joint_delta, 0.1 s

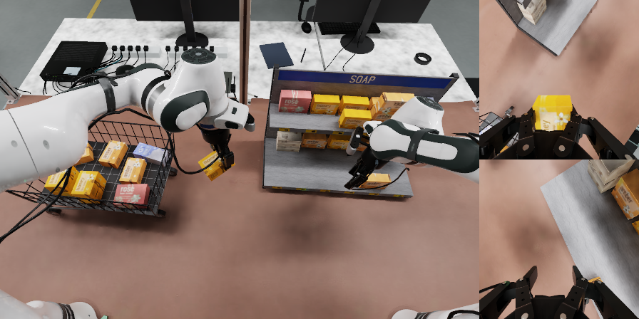R joints 17 -2 -5 -136 21 130 -64, 450 -366 176, -9 27 -96, 87 -44 -21, 68. L joints -24 13 -24 -97 0 110 11, 435 69 317, -6 -9 -99, -85 -51 10, 58. Camera -6 10 1011, 54 1 -84, 2 -100 0

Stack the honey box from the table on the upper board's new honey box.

R506511504559578426561501 L514467487456483553629460
